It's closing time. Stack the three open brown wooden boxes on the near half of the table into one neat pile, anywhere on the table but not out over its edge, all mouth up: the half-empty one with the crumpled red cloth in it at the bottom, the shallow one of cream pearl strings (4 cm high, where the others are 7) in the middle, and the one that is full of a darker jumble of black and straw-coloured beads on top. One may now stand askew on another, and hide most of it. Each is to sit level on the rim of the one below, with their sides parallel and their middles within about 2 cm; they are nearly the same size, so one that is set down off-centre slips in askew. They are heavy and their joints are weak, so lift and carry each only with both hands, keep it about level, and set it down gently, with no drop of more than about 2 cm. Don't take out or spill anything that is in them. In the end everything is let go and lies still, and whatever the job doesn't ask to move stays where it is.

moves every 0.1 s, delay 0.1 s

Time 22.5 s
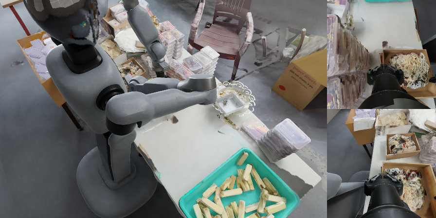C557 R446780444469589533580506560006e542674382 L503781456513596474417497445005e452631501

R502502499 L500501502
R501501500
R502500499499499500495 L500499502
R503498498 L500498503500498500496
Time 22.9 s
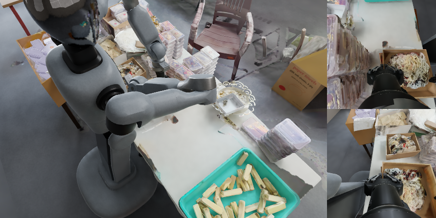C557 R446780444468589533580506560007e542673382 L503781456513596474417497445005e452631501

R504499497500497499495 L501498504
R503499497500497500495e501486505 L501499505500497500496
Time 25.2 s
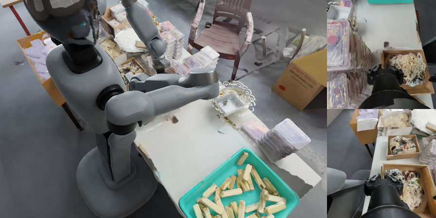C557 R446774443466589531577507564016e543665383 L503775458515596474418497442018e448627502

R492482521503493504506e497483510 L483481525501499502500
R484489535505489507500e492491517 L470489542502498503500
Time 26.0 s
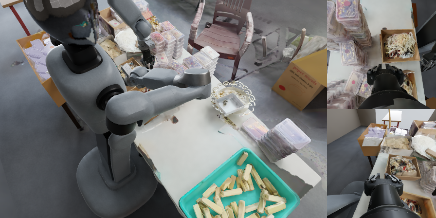C557 R430771468450574545568502574021e537677389 L478769491512597478418497443018e418619511

R484497527505506505500e489536493 L468501556504498499500e460504507
R487495526504506505500e489538490 L470502557504498500500
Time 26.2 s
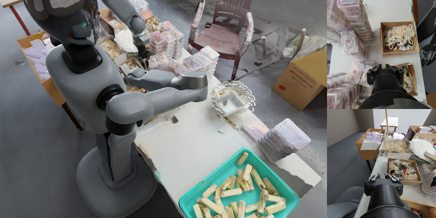C557 R426770474449570549570500571021e534684388 L470769502513597480418499442018e411620512

R489496525505508505500 L473504557504499501500
R493498526506509503500 L474506558503499501500
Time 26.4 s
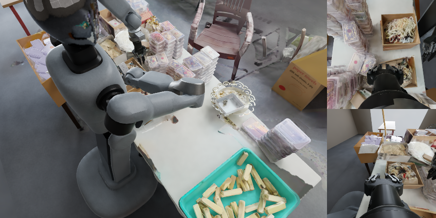C557 R424769479450567555574501567021e532690387 L465770513512598483418500442018e406621513

R492504518505507502500 L480511548e486515506
R493510515504506502500 L484516538502499501500e492519506
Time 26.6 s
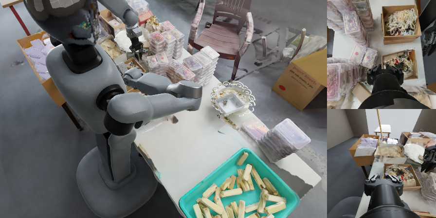C557 R423770483452564560577499564021e529696386 L460772523512598484418500442018e404623513

R497514508502503501500 L492515520
R499513504 L499512511
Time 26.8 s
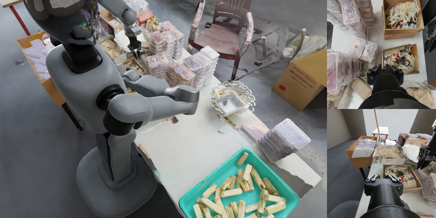C557 R422772485453562562579499561021e527700385 L458776527511598484419499442018e403626514

R501507502e495511494 L501506505
R500503501e497508495 L501502504
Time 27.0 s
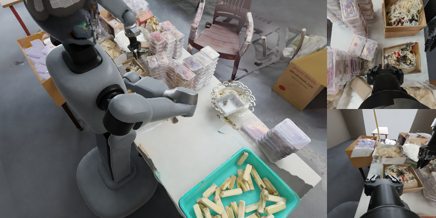C557 R421774485453562562579498562021e526702384 L457777527511598484419499442018e404627515

L502499503
R503501500 L502499502
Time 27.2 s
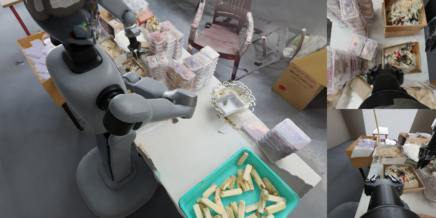C557 R421774485452562562579499562021e525703383 L457777528511598484419499442018e404628515

R503501500 L502499502
R502501500 L502499502
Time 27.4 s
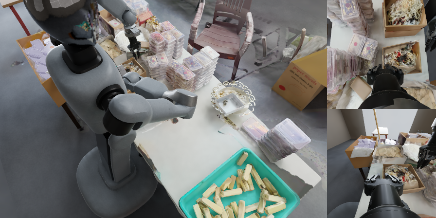C557 R422774485453562562579499561021e525703383 L457777528511598484419499442018e404628515

L502499502
hold
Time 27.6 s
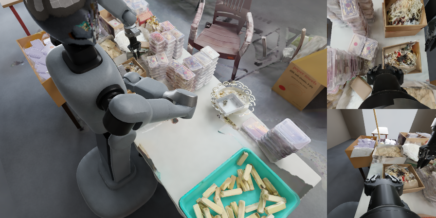C557 R422774485453562562579499561021e525703383 L458777528511598484419500442018e404628515

hold
hold
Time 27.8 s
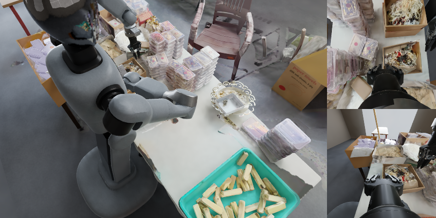C557 R422774485453562562579498561021e525703383 L458777528511598485419500442018e404628515

hold
R501503500 L500503500
R501506501 L500506501
R501513501 L499514502
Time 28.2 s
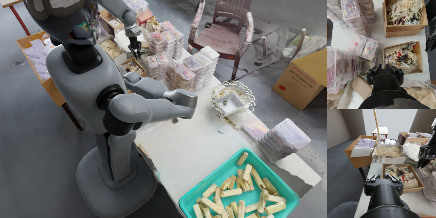C557 R422775485453562562579498561021e525704383 L458778528511598485419500442018e405628515

R500518500e491516491 L499519503
R499519500e489519489 L498520503
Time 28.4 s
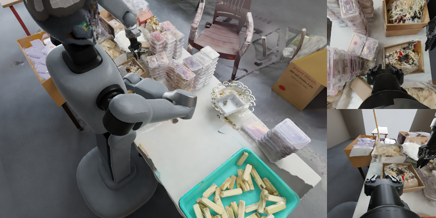C557 R422778486453562562578497562021e524706382 L458782529511598485419500442018e407631516

R499518500 L499519503
R501516501 L499516502
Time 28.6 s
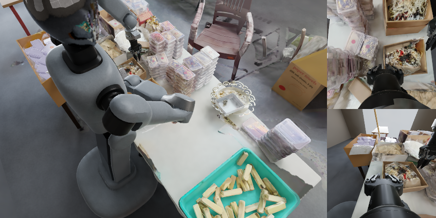C557 R422782486453562562579498561021e522709380 L458785529511598485419500442018e408633516

R500515500 L499514500
R498513499e491514492 L499513500
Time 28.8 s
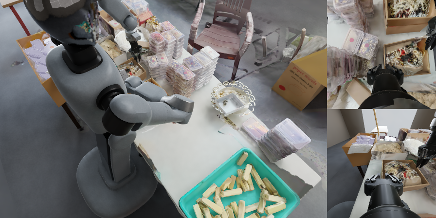C557 R423785486453562562579498561021e521711379 L458788530511598485419500442018e410635517

R497512499e490516490 L499513499
R499509500 L499509500
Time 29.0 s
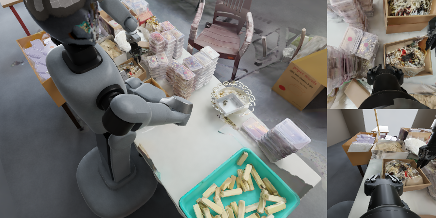C557 R422787485453562562579498562021e519713378 L458791530511598485419500442018e411637517

R501506501 L499506500e498507501
R500501501500500501479 L500503500500499500481e497504501
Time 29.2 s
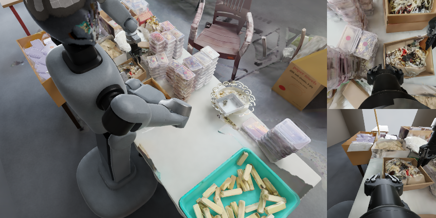C557 R423789486453563562579498561021e519714377 L458792529511598485418500442018e411638517

R498500500500500501479e496507493 L499501500500499500481
R499499501500500500487e496507494 L500500501500499500489
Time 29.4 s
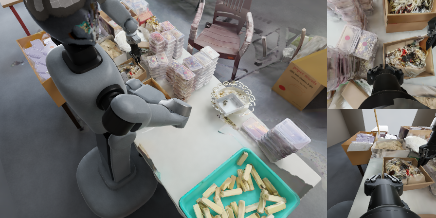C557 R423789486453562563579498561008e518715377 L458792529511598485419500441005e411639517

R496499498500500501494 L500500500500499500495
R496499498500500501494 L500500500500500500495
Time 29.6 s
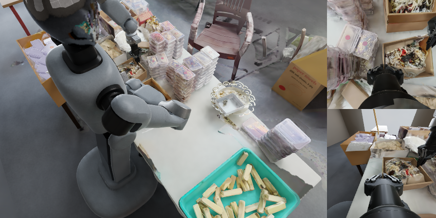C557 R423789486453562563579498561007e518716376 L458792529511598485419500441005e411639517

R496499498500499501494 L500500500500500500495
R496499498
R496499498
R496499498
R497500498
R497500498
R497499499
R497499499
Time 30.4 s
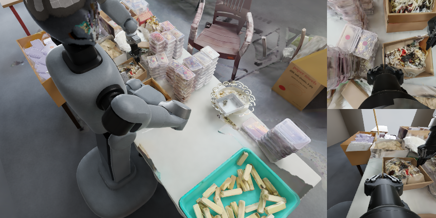C557 R423789486453562563579498561007e518716375 L458792529511598485419500441005e411638517

R499497499 L501498500
R500495500500500500494 L502496500
R500487500 L502488500
R501481501 L503481501
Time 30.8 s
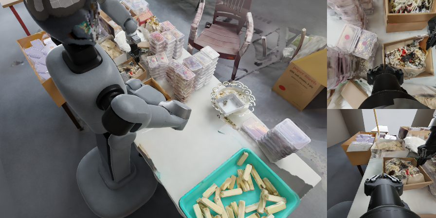C557 R423787486453562562579499561007e518715375 L457791529510598484419499441005e410637517

R502473502e504500495 L504473502
R501468502e504499495 L504468501
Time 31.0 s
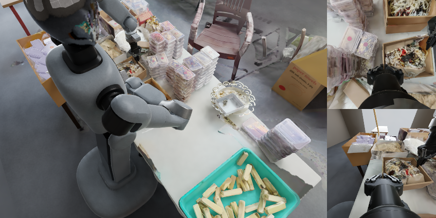C557 R423782486453562562579498561007e519715375 L457786529511598485419499441005e407634516

R501462501 L504462500
R502459499 L504460498
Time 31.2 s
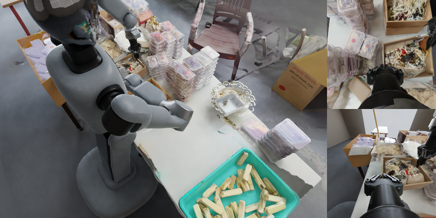C557 R423775486453562562579499561007e520714374 L457779529510598485419499441005e404630515

R506460495 L509460493e475482494
R508461490500501500494 L512461489500501499495e477485494
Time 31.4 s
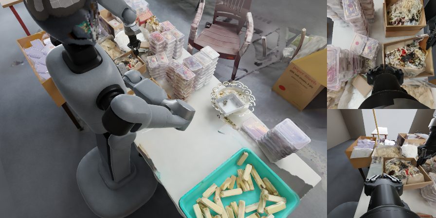C557 R424767485453562562579499561007e522713373 L457771529510598485419499441005e399626514

R514466482 L519466480
R518470477501502500495e528477487 L524469475500502498495
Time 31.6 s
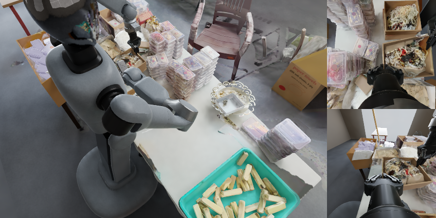C557 R426761482453562563580499561007e526710371 L460765525510598485419499441005e396623513

R522476469e533473480 L529476466500503499495
R525481463501501499495 L532480460500503499495
